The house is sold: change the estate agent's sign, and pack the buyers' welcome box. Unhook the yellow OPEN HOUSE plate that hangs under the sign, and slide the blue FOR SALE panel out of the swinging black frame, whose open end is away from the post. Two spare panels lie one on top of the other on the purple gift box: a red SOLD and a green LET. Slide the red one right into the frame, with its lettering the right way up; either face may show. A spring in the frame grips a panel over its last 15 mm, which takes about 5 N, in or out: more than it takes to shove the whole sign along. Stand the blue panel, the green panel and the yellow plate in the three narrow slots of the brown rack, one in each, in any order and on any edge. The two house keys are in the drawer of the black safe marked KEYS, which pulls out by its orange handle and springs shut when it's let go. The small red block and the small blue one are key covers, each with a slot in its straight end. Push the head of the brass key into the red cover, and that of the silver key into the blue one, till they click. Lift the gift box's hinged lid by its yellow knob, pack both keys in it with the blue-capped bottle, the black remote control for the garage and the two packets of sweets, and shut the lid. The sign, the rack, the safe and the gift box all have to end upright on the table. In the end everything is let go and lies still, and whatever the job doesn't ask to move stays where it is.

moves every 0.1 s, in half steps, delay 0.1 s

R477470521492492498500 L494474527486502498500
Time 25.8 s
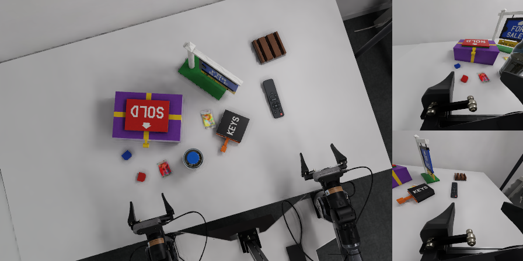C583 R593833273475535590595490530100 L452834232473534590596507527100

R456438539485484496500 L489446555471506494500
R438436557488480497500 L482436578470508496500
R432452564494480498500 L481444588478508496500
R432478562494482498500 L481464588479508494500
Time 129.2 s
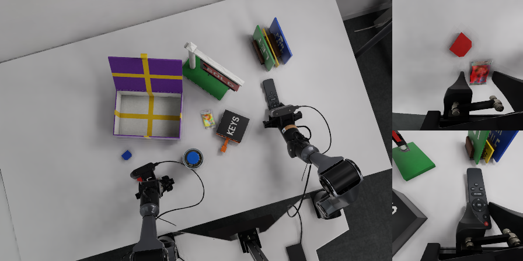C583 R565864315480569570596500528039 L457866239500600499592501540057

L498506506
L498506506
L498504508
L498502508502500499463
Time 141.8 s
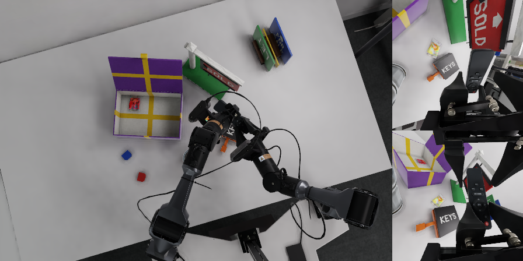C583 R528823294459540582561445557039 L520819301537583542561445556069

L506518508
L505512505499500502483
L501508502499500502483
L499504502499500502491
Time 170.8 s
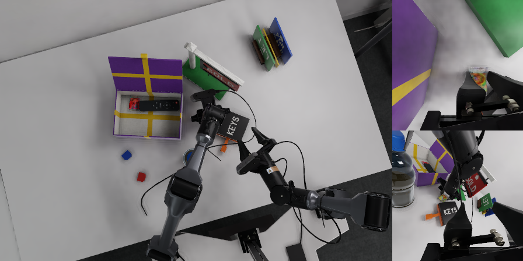C583 R533818284458539582561445558061 L504866308496599517597500523040

L501504498498500499490
L501506498
L500504500
L501504498
L501504498
L500504500
L501504498
L501504498
L501504498
L501504498
L501504498
L501504498
L501504498
L501504498
L498474501502496499490
L495444505507494498490
L486438521508480494490
L474434538509466490490
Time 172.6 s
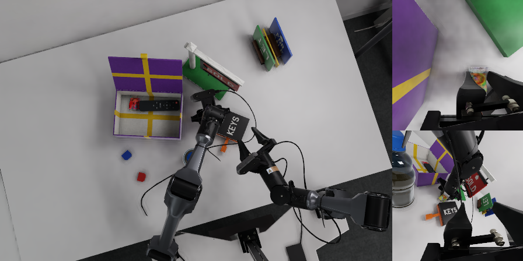C583 R533818284458539582561445558061 L505865308497599517597499525040

L472426546515460483490
L470426546519460478490
L475424537522464475490
L481410536527466472490
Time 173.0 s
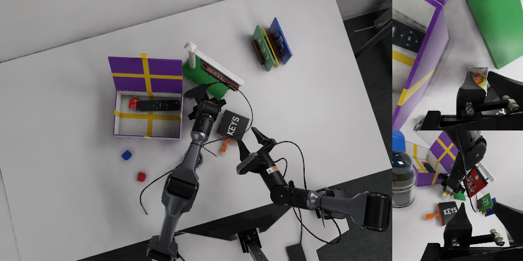C583 R533818284458539582561445558061 L501859314502598522588488545040

L477402531529466473490
L472402525529466473490
L459406520528464475490
L450408515526462476490
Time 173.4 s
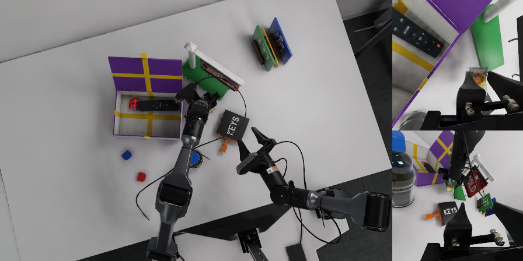C583 R533818284458539582561445558061 L498849316511593534575470558040

L435414509523460477490
L427418502520458481490
L418430497515456483490
L412440494511456484490
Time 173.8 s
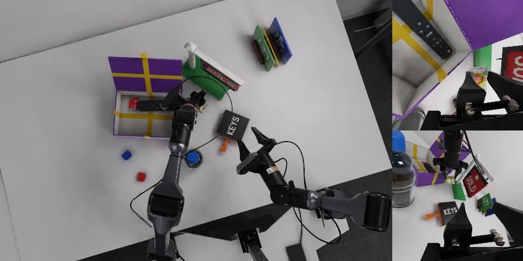C583 R533818284458539582561445558061 L488842316512589543556458571040

L412454489506456485490
L410462487504456487490
L416472487504456487490
L423480486506456485490
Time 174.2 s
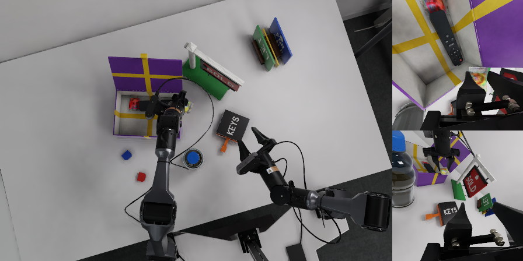C583 R533818284458539582561445558061 L474841313508589544533456583040

L434492492509458482490
L441502496512458480490
L463512506510472486490
L479514515510486494490
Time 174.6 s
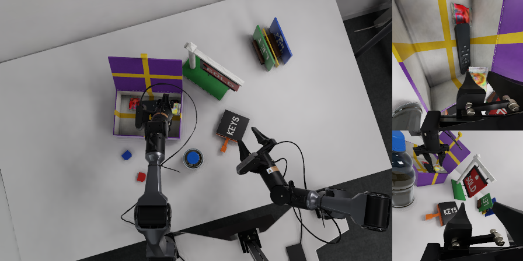C583 R533818284458539582561445558061 L465846310506589546508454588040

L490512520509494498490
L493512519508498502490
L494500513506500502490
L494494513506500502490
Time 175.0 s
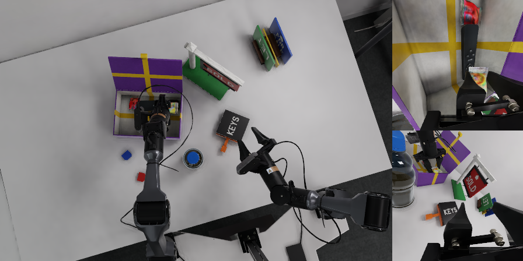C583 R533818284458539582561445558061 L464852312506588547505453588040

L494492513506500502490
L494494513508502502490
L494496513505502504490
L494496513505502504490
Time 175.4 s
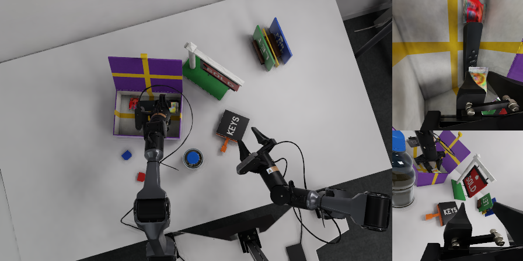C583 R533818284458539582561445558061 L464854313506588548505452588040

L494494513505502504490
L494488513507502504490
L495484511507502504490
L495480509505502504490
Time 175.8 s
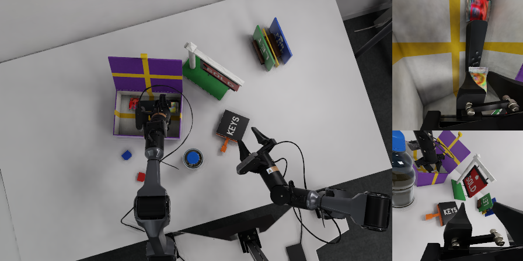C583 R533818284458539582561445558061 L464857313506588548505452588040

L495478509505502504490
L495476509505502504490
L495476509506502502490
L495476509506502502490
L496476507505502504490
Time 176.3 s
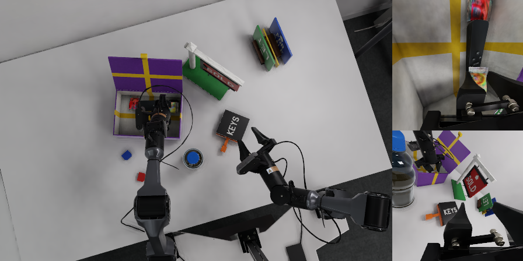C583 R533818284458539582561445558061 L464858313506588548505452588040

L496478507
L496480507
L499488504
L498494499
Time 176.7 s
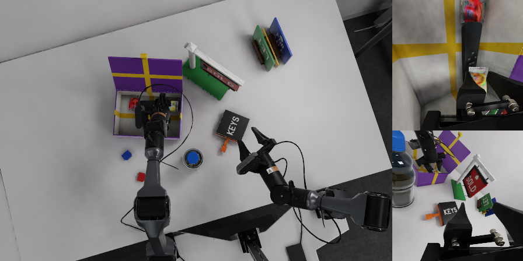C583 R533818284458539582561445558061 L464855315505587550506450586040

hold
hold
hold
hold
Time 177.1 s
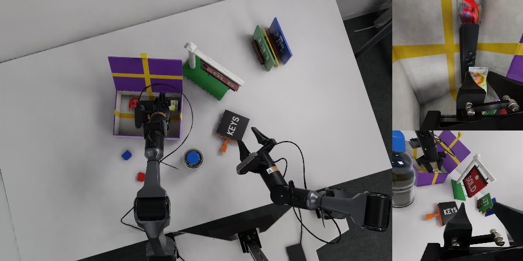C583 R533818284458539582561445558061 L464855315505587550506450586040

hold
L501502498500500500514
L500502500500500500510
L500502500500500500505
hold
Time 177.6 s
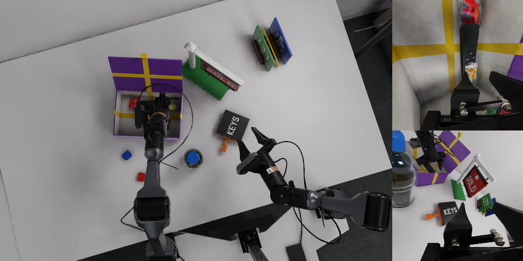C583 R533818284458539582561445558061 L464854315505587550506450586050

hold
hold
L500470492
L499438483
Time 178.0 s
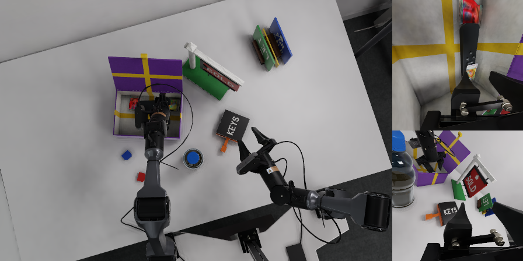C583 R533818284458539582561445558061 L464854314505587550506450586049

L494418477504506507500
L487414480510514515500
L485438485516520523500
L485464485518526530500
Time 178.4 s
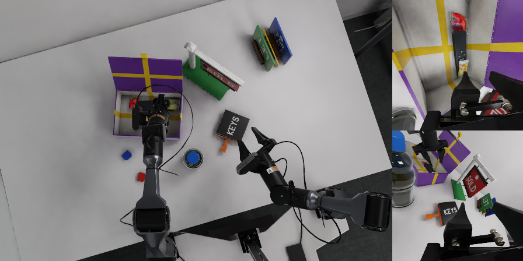C583 R533818284458539582561445558061 L463842312503585553512447584049

L494484490518528532500
L504486495522530533500
L513484498524532534500
L520482497524532532500
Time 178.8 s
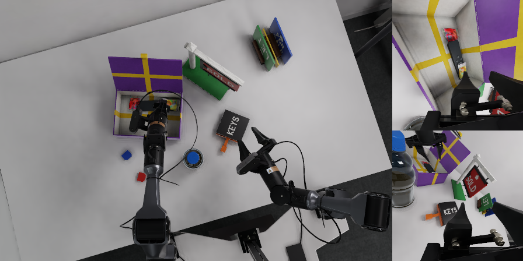C583 R533818284458539582561445558061 L462838309497579562535443574049

L520482497524532532500
L518482497525532530500
L512482493527534530500
L509480492527534530500
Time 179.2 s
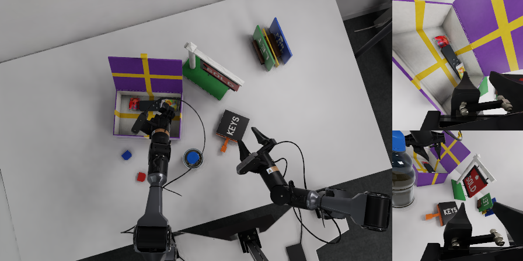C583 R533818284458539582561445558061 L463837307496572570554443562049

L503480488527534530500
L496478486527534530500
L487480480525534530540
L484482477523534529540
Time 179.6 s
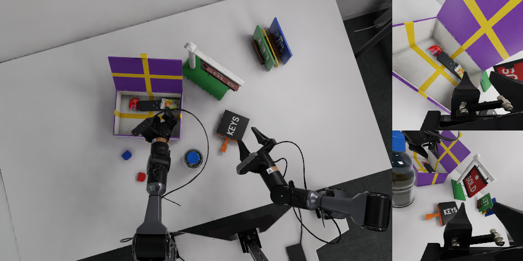C583 R533818284458539582561445558061 L463834304499560580575448540064

L482486468521536529533
L482490460520536526513
L483494449520538526500
L485496442517538528500
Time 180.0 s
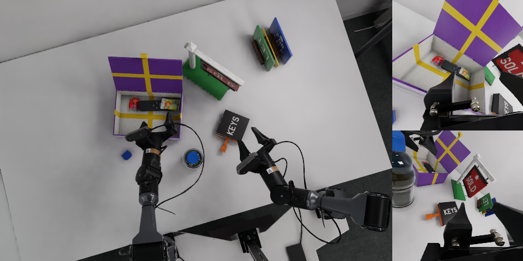C583 R533818284458539582561445558061 L458833297506552585588457520096

L490502433515540529500
L495506424513542529500
L503510418511540526500
L512512414510540524500
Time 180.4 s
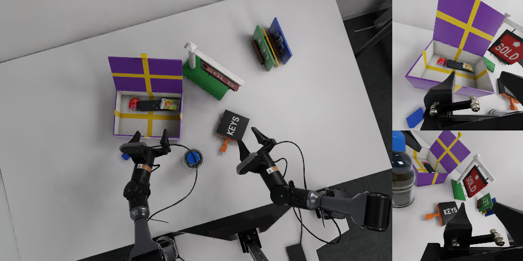C583 R533818284458539582561445558061 L455834286515549586595469501096

L514508435508530517500
L524508438508530515500
L530510432508532515500
L530508440507530510500
